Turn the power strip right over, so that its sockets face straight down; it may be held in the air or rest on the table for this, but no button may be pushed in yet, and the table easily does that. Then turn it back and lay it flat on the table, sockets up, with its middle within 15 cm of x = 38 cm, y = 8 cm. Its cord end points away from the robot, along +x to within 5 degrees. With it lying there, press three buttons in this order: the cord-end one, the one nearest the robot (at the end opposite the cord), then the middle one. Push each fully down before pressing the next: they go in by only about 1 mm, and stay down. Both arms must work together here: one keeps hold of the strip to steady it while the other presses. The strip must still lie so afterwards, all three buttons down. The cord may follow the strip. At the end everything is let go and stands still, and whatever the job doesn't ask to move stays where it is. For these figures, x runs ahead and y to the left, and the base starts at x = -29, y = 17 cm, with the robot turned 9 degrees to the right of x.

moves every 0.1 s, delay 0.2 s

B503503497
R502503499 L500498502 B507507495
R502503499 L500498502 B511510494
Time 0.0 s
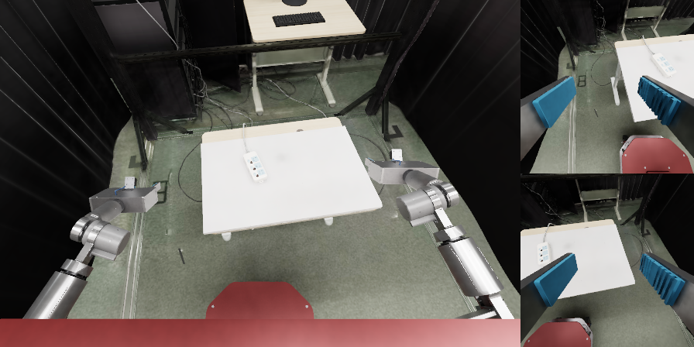C558 R598665366504567574600498497075e601624247 L406680353499569572600500502074e403627233 E500558

R501502499 B514512494
R501502499 B515512493
R501502499 L499498501 B515512493
B514512493
B514512493
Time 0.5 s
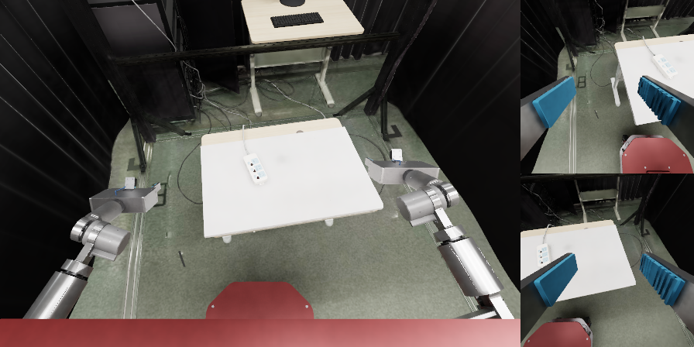C558 R598665366504567574600498497075e601624246 L406680353499570572600500502074e403627232 E500558

B514512493
B514512493
B515512493
B515512492
B515512492
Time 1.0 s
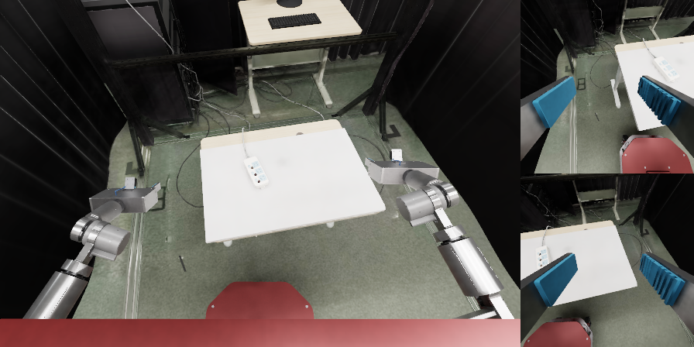C558 R598665366504567574600498497075e601624246 L406680353499569572600500502074e403627233 E500558

B514512492
B514512493
B514512493
B514512493
B515512493
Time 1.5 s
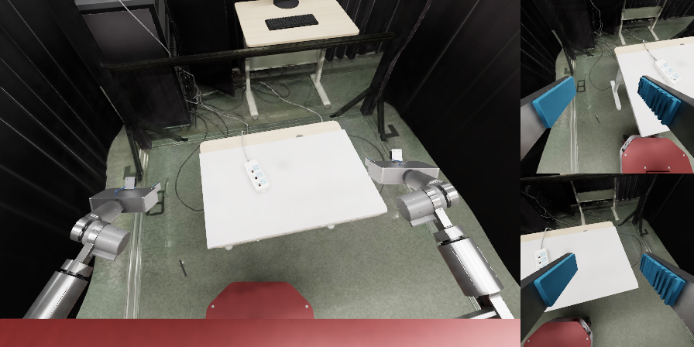C558 R598665366504567574600498497075e601624246 L406680353499569572600500502074e403627233 E500558

B515512493
B515512493
B514512493
B514512492
B514512492
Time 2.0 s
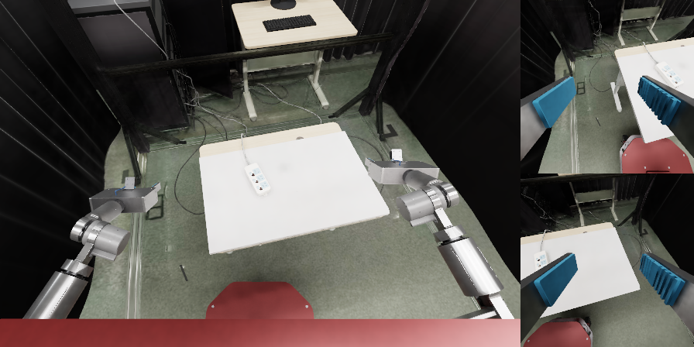C558 R598665366504567574600498497075e601624246 L406680353499569572600500502074e403627232 E500558

B514512493
B515512493
B515512493
B515512493
B514512493
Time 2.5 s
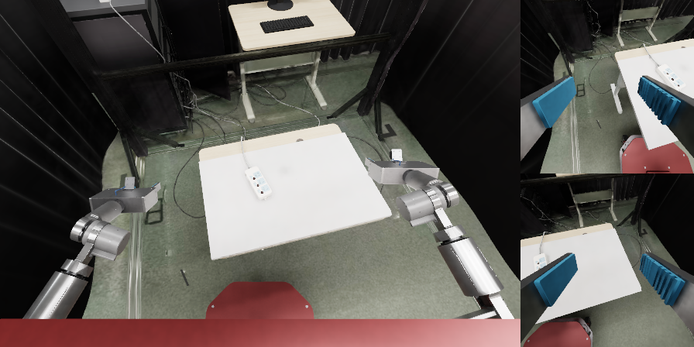C558 R598665366504567574600498497075e601624246 L406680353499569572600500502074e403627232 E500558

B514512492
B514512492
B514512493
B515512493
B515512493
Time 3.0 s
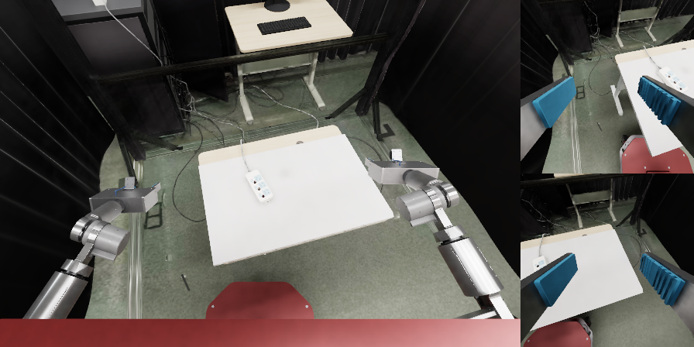C558 R598665366504567574600498497075e601624246 L406680353499569572600500502074e403627233 E500558

B515512493
B514512493
B514512493
B514512493
B514512492
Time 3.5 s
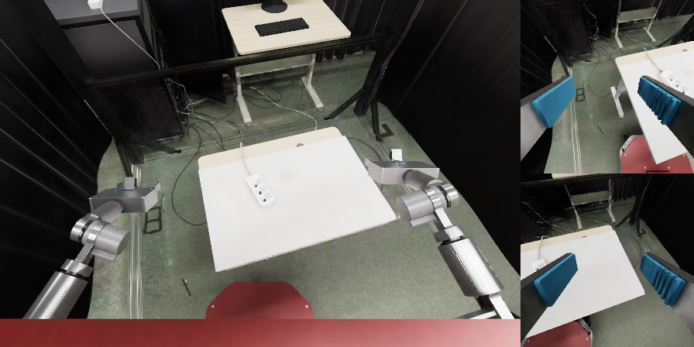C558 R598665366504567574600498497075e601624246 L406680353499569572600500502074e403627233 E500558

B514512492
B514513492
B514513493
B515513493
B515512493
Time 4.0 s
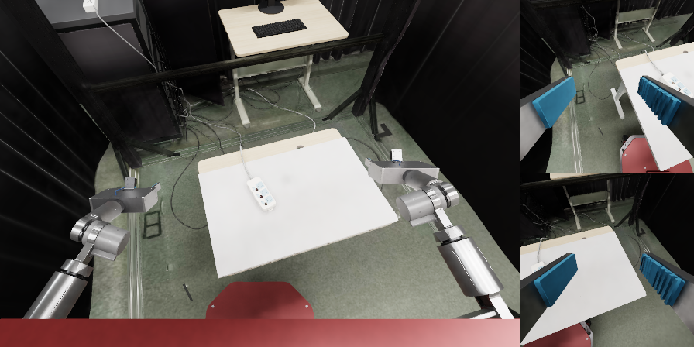C558 R598665366504567574600498497075e602624246 L406680353499569572600500502074e403627233 E500558

B515512493
B515512493
B514512493
B514512493
B514512493
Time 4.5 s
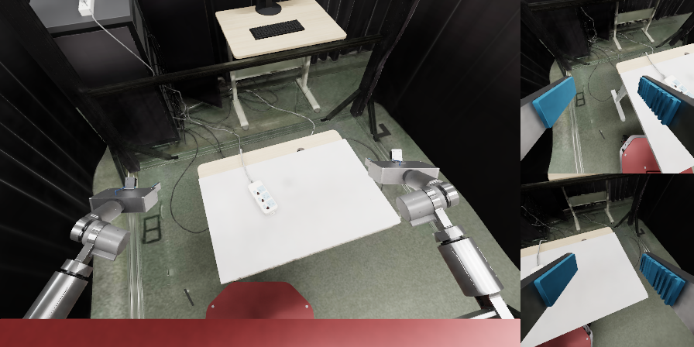C558 R598665366504567574600498497075e601624246 L406680353499569572600500502074e403627232 E500558

B514512493
B514512493
B514512492
B514512492
B515512492
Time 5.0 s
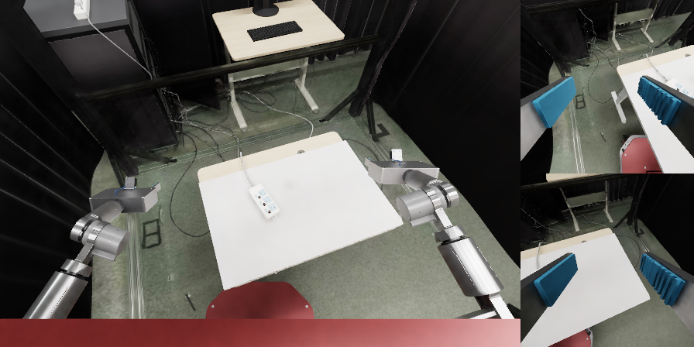C558 R598665366504567574600498497075e601624246 L406680353499569572600500502074e403627233 E500558

B515512493
B515512493
B514513493
B514513493
B514512493
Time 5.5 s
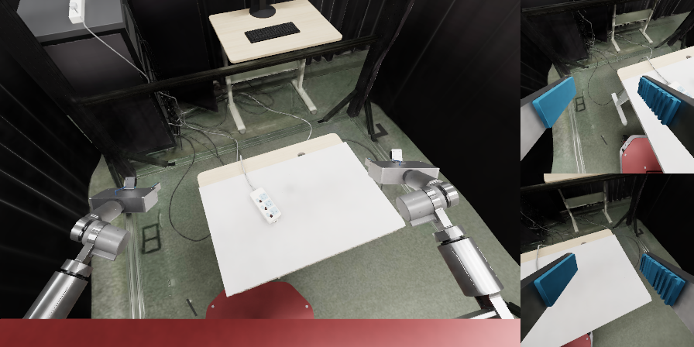C558 R598665366504567574600498497075e601624246 L406680353499569572600500502074e403627232 E500558

B514512493
B515512493
B514512492
B515512492
B514512493
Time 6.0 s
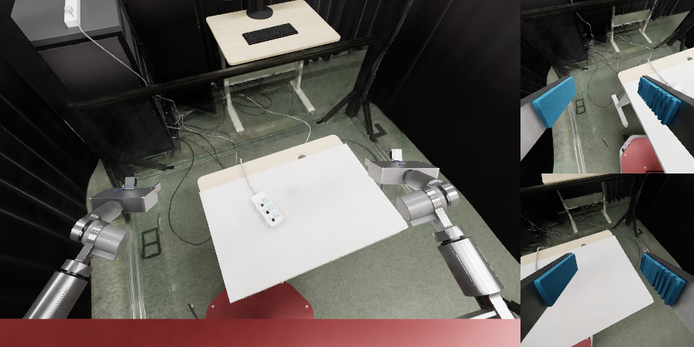C558 R598665366504567574600498497075e601624246 L406680353499569572600500502074e403627232 E500558

B514512493
B514513493
B514513493
B511509495
B507506497
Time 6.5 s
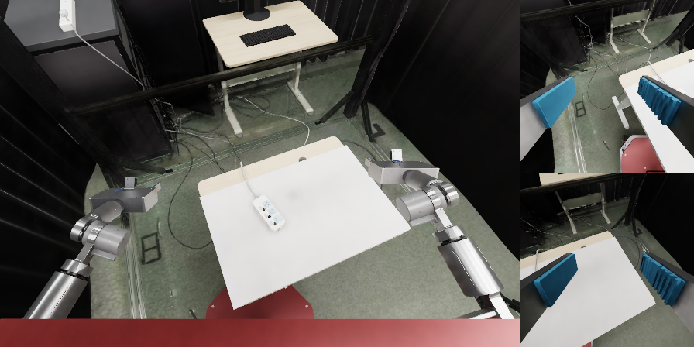C558 R598665366504567574600498497075e602624246 L406680353499569572600500502074e403627232 E500558

hold
hold
hold
hold
R494499497501499500500 L505498499500502501460
R488498495501497501500 L511495499500504501460
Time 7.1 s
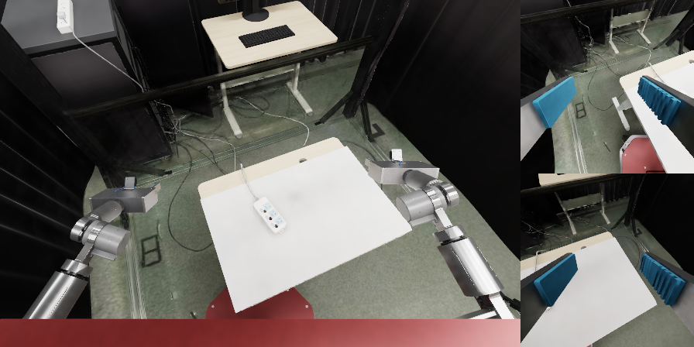C558 R598665366504567574600498497075e602624246 L406680353499569572600500502074e403627233 E500558

R473497490503493501500e512500487 L524489498500510503460
R460495485505490502500e515499482 L533485497500514504461
R451496479506488502500 L542481497500518505476
R446494478506487502500 L548479496500520506500
R442494477506486503500e508499481 L550477496501520506500
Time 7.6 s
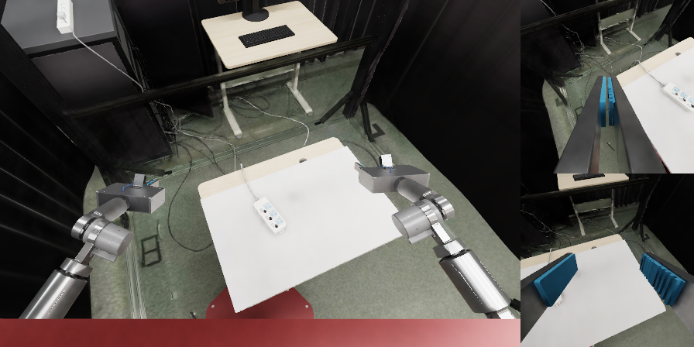C558 R586664361494563577600500508075e605624240 L418674352507569572599504486001e400627234 E500558

R443493477507486503500e512497485 L549477496501520505500
R445494476507485502500 L549477496500521505500
R443494477507486502500 L550478496500521506500
R442493477507486502500 L549477497501520506500
R441493476507486503500e501499497 L549476496501520506500
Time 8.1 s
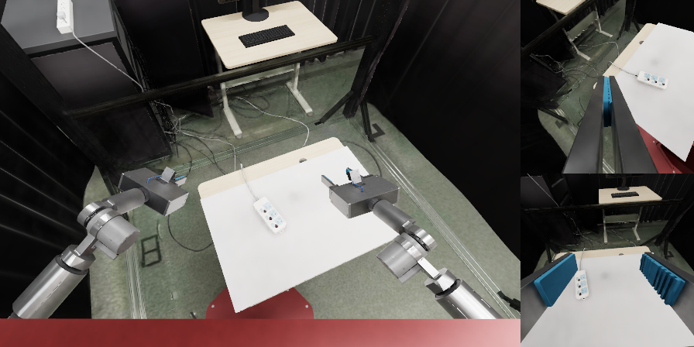C558 R556660349471552580594502533075e606624231 L444663350527571565585514450000e395625244 E500558

R449494479506487503500e504499501 L544479497500518505500
R456495482506488501500 L539481497500516505500
R470496488503493501500 L527487498501511503500
R481497492502496501500 L517492499500507502500
R491498497 L507497500500503501500
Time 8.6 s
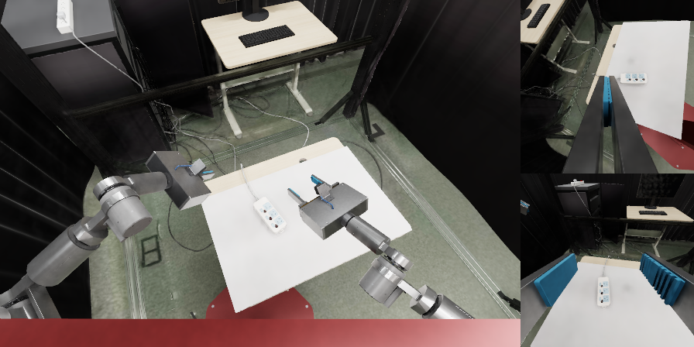C558 R529657339451542576584501554075e605624228 L467652348539573555563522426000e397621259 E500558

R498500499e504499504 L502498501
Re506499504
hold
hold
hold
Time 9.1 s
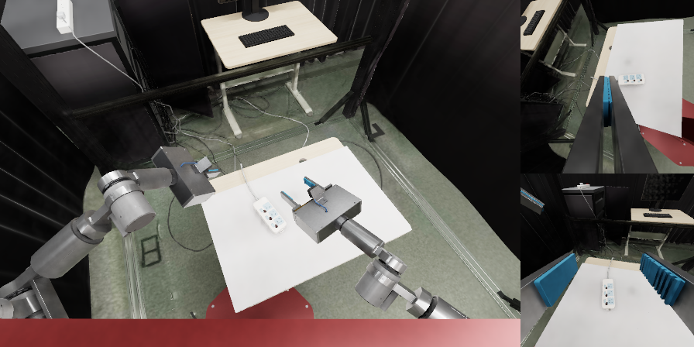C558 R525656337449540576583501556075e604625228 L470651348540574554560523423000e398620263 E500558

R500506500e502506502 L500507500e500507500
R500513500e502513502 L500514500e500514500
R500518500e501518501 L500518500e500518500
R500518500e500518501 L500518500e500518500
R500518500e500518501 L500518500e500518500
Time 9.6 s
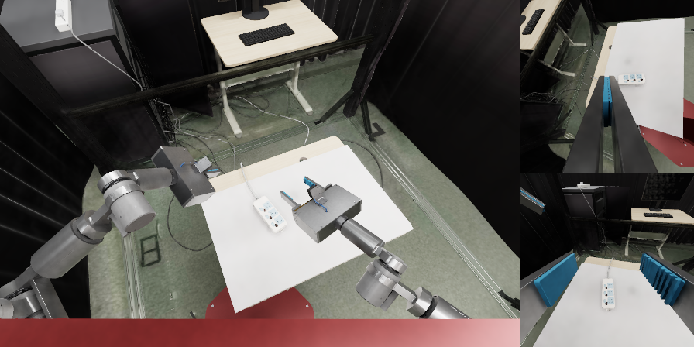C558 R525656337448540576583501556075e605624229 L470651348540574554560523423000e398620263 E500558

R500518500e500518501 L500518500e500518500
R500519500e500518500 L500518500e500518500
R500519500e500518500 L500518500e500518500
R500518500e500518501 L500518500e500518500
R500518500e500518500 L500518500e500518500
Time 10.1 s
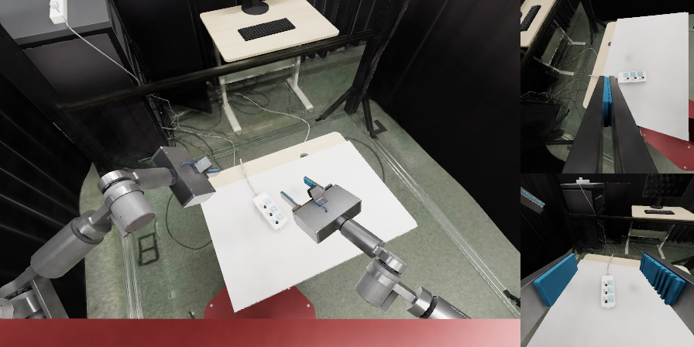C558 R525656337449540576583501556075e605624229 L470651348540574554560523423000e398620263 E500558

R500518500e500519500 L500518500e500518500
R500518500e500519501 L500519500e500518500
R500518500e500518501 L500519500e500518500
R500518500e500518500 L500518500e500518500
R500518501e500518500 L500518500e500518500
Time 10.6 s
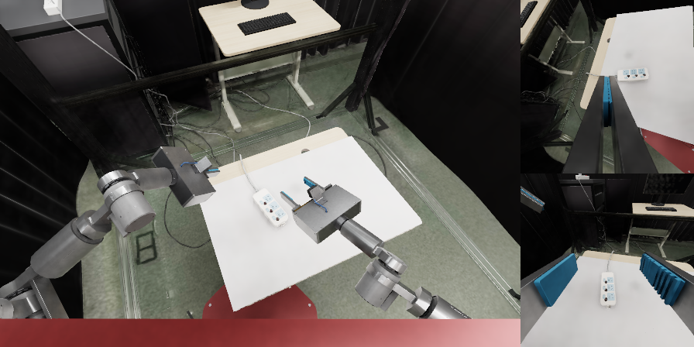C558 R525656337448540576583501556075e605624229 L470651348541574554560523423000e398620263 E500558

R500519500e500518500 L500518500e500518500
R500518500e500518500 L500518500e500518500
R500518500e501518500 L500518500e500518500
R500518500e501518500 L500518500e500518500
R501518500e500518500 L500518500e500518500
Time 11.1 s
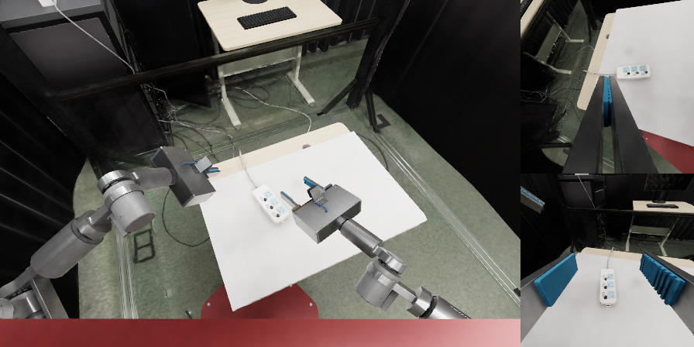C558 R525656337448540576583501556075e605624229 L470651348541574554560523423000e398620263 E500558

R500518500e500518500 L500518500e500518500
R500518500e500518501 L500518500e500518500
R500518500e500518500 L500518500e500518500
R500519500e500519500 L500519500e500519500
R500519500e500519501 L500519500e500519500
